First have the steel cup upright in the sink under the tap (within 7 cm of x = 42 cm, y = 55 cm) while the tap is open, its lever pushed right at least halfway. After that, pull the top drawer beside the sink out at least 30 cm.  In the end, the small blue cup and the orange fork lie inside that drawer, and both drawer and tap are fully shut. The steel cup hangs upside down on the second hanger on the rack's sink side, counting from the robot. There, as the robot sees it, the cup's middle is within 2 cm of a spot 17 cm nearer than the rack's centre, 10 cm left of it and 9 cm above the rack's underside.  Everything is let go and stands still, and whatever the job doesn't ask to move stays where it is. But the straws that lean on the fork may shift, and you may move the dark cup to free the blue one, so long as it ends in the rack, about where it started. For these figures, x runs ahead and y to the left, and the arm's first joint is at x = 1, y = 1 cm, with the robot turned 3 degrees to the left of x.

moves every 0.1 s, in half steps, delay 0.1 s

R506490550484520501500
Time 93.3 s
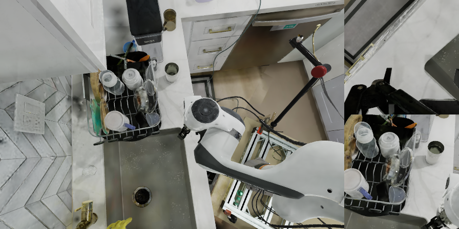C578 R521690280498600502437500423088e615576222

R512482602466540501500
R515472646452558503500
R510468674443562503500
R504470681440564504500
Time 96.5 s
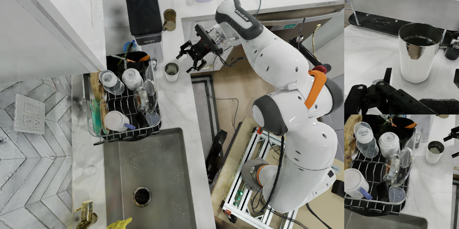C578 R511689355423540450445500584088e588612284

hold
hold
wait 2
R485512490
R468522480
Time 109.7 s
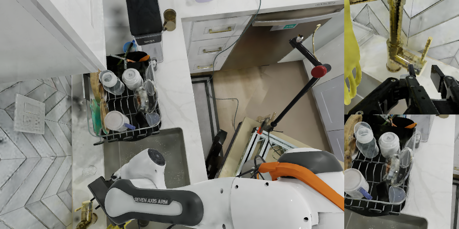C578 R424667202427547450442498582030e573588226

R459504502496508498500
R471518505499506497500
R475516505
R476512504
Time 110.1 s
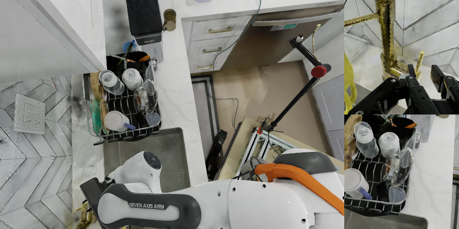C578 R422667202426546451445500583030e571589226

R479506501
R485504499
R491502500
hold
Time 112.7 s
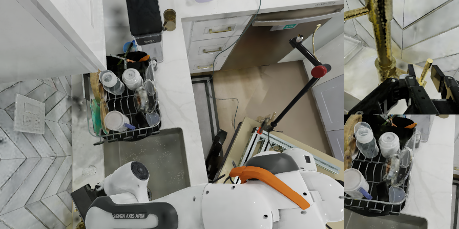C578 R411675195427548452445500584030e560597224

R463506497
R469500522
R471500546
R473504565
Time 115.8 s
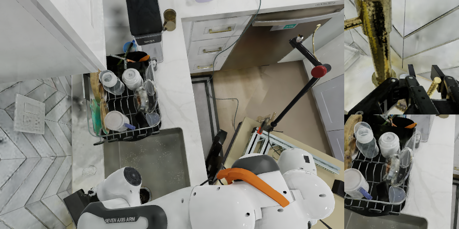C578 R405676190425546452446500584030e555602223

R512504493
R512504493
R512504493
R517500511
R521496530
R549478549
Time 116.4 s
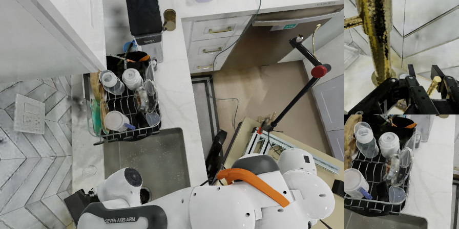C578 R406676191425547453446499584030e556601224

R573456561
R592470557505486503500
R608496547512474504500
R617552529521462502500
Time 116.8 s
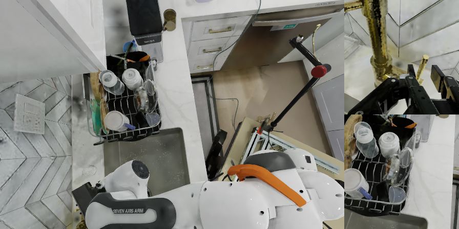C578 R413676198426548453445497583030e561597226

R621596517529454501500
R617622502530450499507
R614630492529448496507
R607628477523452494520
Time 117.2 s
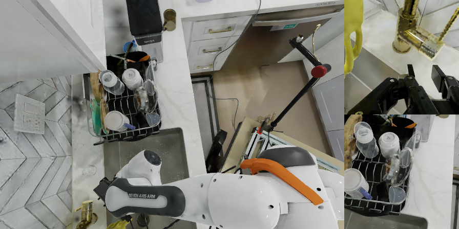C578 R432694199439556445427486567037e565593228

R598626468517456493514
R590626453510462489531
R586628444504466487521
R578628436496468489532
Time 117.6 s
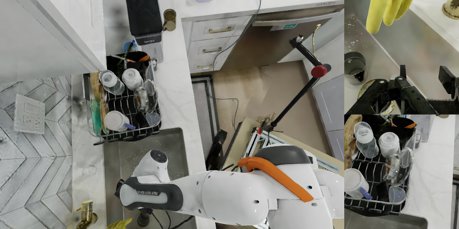C578 R448714192453564439415486551059e562596229

R573630434489468490524
R562628437476470495519
R553628439463472497510
R542628443452474503500
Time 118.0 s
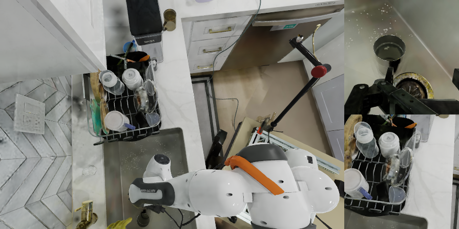C578 R463734181468561428407494537088e554604232

R528626447441478506500
R501588467454488506500
R479552488470496507500
R465516498484498505500
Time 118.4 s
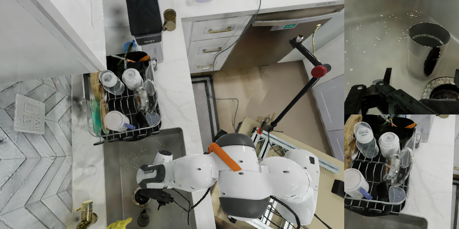C578 R471751174475544414404501529088e545618238

R462490499491500505500
R469482500496498504500
R477486502
R487492505
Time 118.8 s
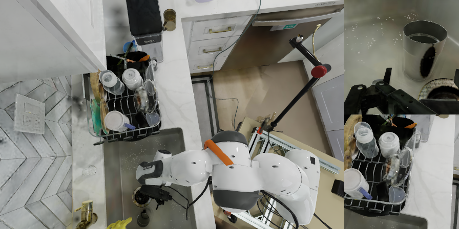C578 R467750173473541413404499529088e544622240

R497500505
R504506506
R506508505
R504506504
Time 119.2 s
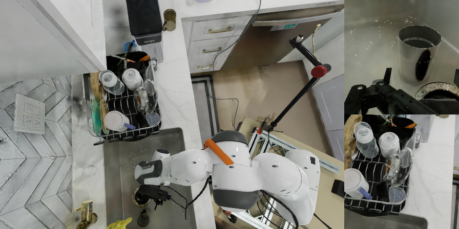C578 R466749174473540412404499528088e544622240

R501504503
hold
hold
hold
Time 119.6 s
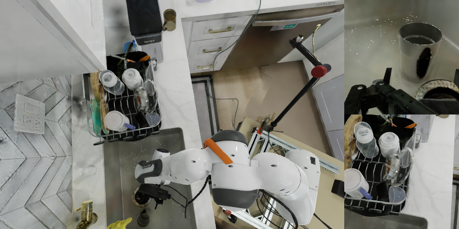C578 R467750174474540412404500528088e543623240

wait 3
R495510478
R490520457
R484528438
R477536429
R471540428
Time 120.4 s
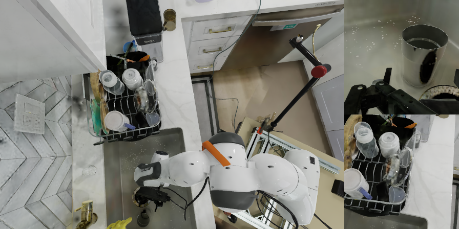C578 R467752169476539411403500526088e542625239

R466542429503506499500
R470534452503508499500
R475524474503510499500
R479514492502510501500
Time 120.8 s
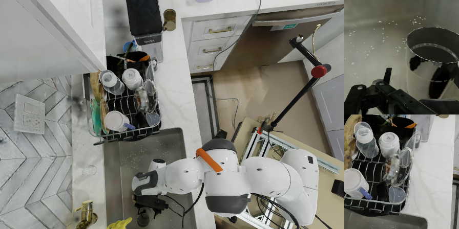C578 R465757159478539411403501524088e539631235

R482506500502510501500
R483504503504508502460
R486504502504508502460
R491502500502506501460
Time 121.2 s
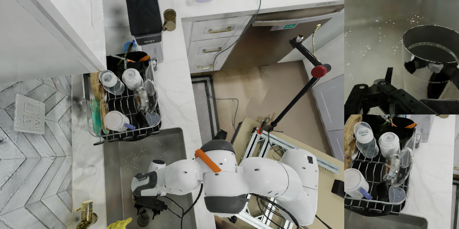C578 R463757159476540411404501527075e538632234

R496502498502504501460
R499502497501502503460
R502502501501500503460
R504502502501500503460
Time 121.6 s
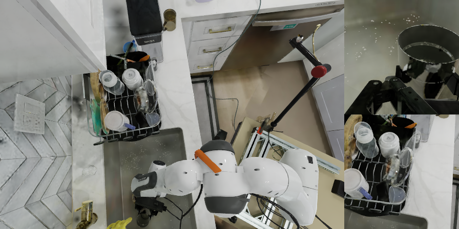C578 R462757159474540412404500529063e538632234

R504502502500500500460
R504502502
R504502502
R504502502
R504502502
R504502502
R504502502
R504502502
R504502502
R504502502
R504502502
R504502502
R504502502
R512466517504498500490
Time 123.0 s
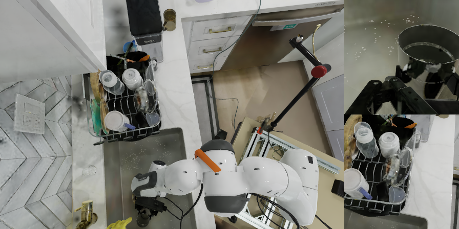C578 R462757159474540412404500529063e539631234

R519430534506496501490
R531392564523486498490
R540360587539476497490
R547338604555470494490
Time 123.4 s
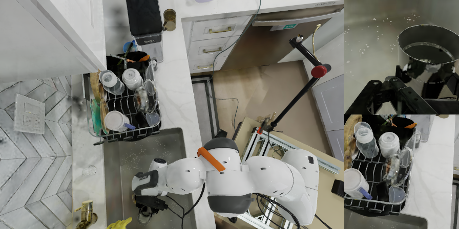C578 R464753164476544414403498526063e542625235

R553326609562468493490
R560326608567466491490
R566332606570468490490
R565340604572472491490
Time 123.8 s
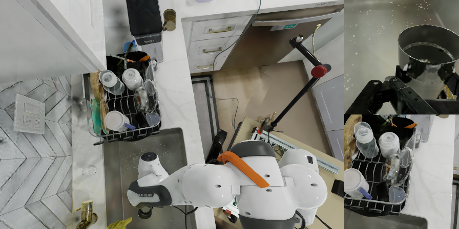C578 R468733182491569428400494508063e555603231

R566344602573474492490
R562348600575480493490
R556350599578486496490
R550354598585492500490
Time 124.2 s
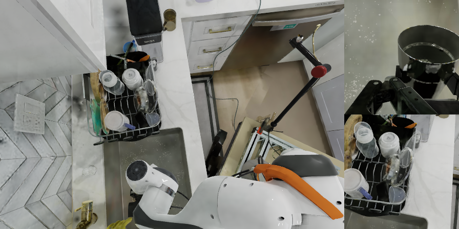C578 R475710201501593464401497489063e575587224

R546356596589496504490
R540360591592500508490
R534364588593502510490
R526372582594504513490
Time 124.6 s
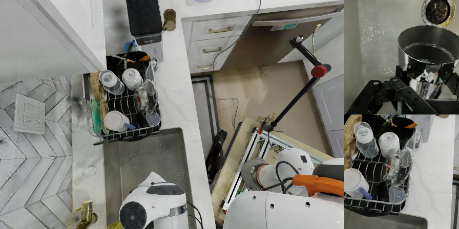C578 R478695214499600505401500484063e587581221

R520378577595506516490
R512386566595506516490
R506392556596506518490
R495394547597506521490
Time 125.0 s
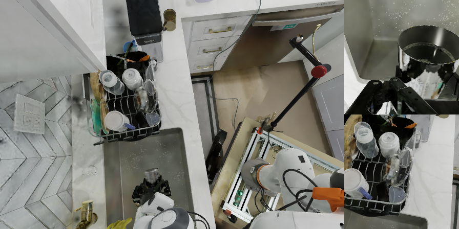C578 R482681225494586551401503483063e594579218

R488396539597504521490
R480400532596504523490
R475404528598504524490
R471406526598504524490
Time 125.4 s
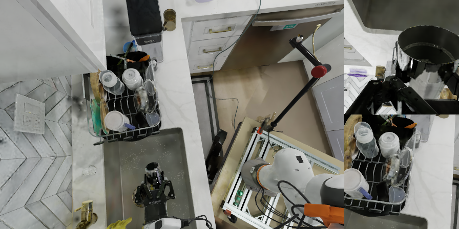C578 R484668232488546588401505484063e589581214

R471406522597502526490
R471404519597502526490
R472402515598500526490
R474402512597500526490
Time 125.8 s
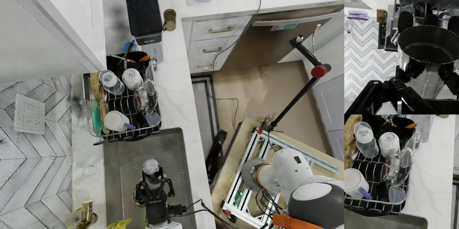C578 R483658238485497599401506486063e577586209

R477404511596498527490
R478414514588498526490
R477422515580496524490
R475436523563494522490
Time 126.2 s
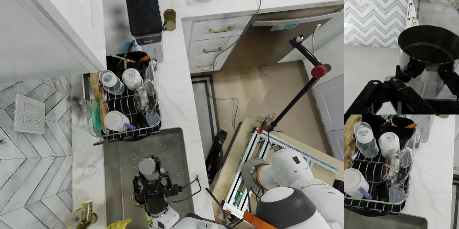C578 R480649243486454588401506488063e566594206

R473446527548494519490
R471462537527494518490
R467474544511494514490
R460486554496496513490
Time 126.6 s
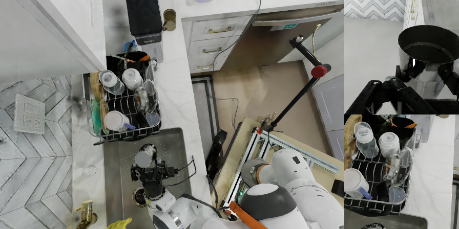C578 R478647250487440579401506488063e560599207

R453498564484494510490
R447504570478494509490
R446504574475494510490
R457490550483494512490
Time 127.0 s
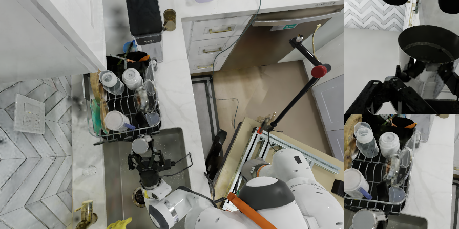C578 R473652261487448584401506488063e559599210

R470476525492496512490
R479468503498494513490
R482466491501494512490
R485466490501494512490
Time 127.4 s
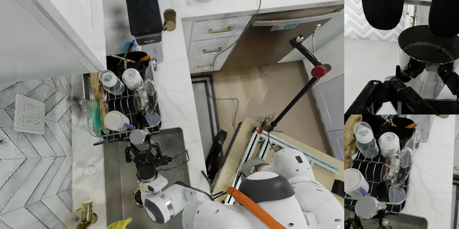C578 R471655267487453587401505488063e558599213

R485466490501494512490
R487468491502494510490
R492476494501496507490
R497486496
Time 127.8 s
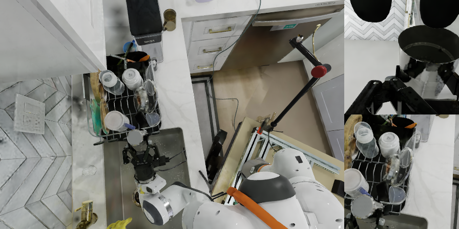C578 R469651266487452587401501486063e559599213

R501494498
hold
hold
hold
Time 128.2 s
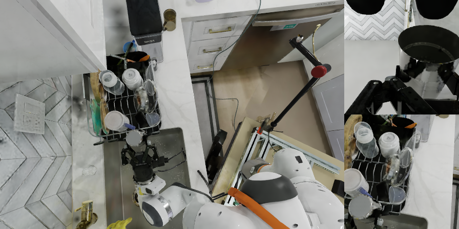C578 R469650266487452587401500486063e559599213

R503518499503500499490
R503534495504500500490
R503560495
R503580495
R504590497
R503594499504506500490
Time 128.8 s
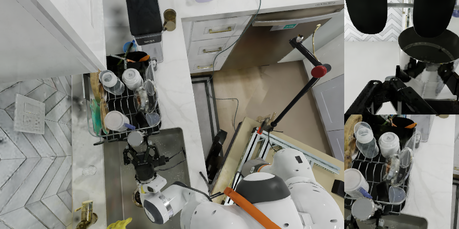C578 R468659266484452586402501483063e556602212

R504588502504508502490
R504584504503508504490
R506572505502510505490
R508564506502510505490
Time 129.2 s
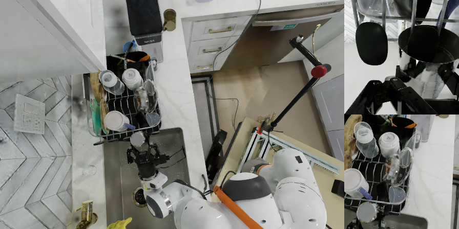C578 R468671266482451585402503481063e550609211

R509542504502510505490
R509528504500510504490
R511514505500510504490
R512508504500512504490
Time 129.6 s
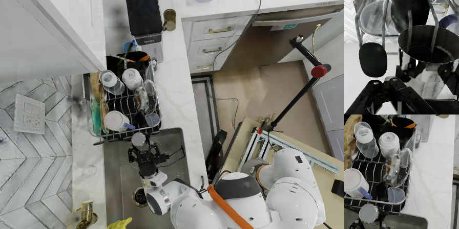C578 R467675267482451585402503481063e547613211

R513508502500510504490
R513508502500510504490
R512508504500510504490
R508506502501506503490
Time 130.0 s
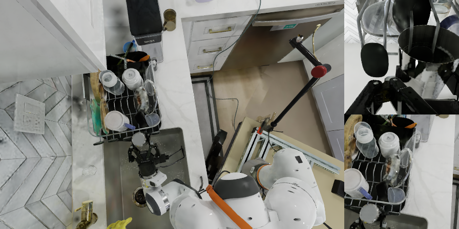C578 R468675267486450586401501485063e547614210

R504506500
R502504501
hold
hold
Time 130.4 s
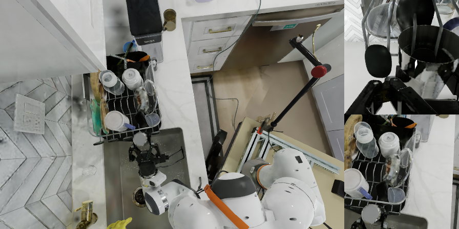C578 R469676267488450586401501486063e546615210

hold
hold
hold
R499498497500500500514
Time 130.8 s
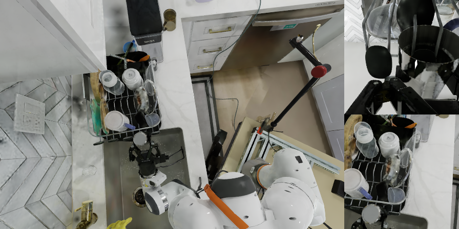C578 R469677267488450586401500486063e546615211

R499498497500500500510
R499498497500500500510
R501498498498500499505
R509500460
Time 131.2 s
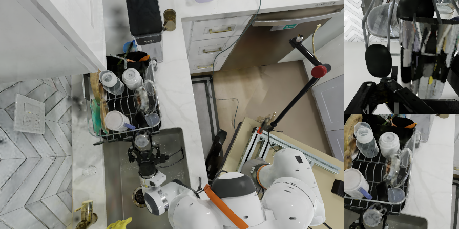C578 R469676267488450586401500486073e546615210

R517500421
R529500392490502493500
R537500376479504488500
R553498379457508474500
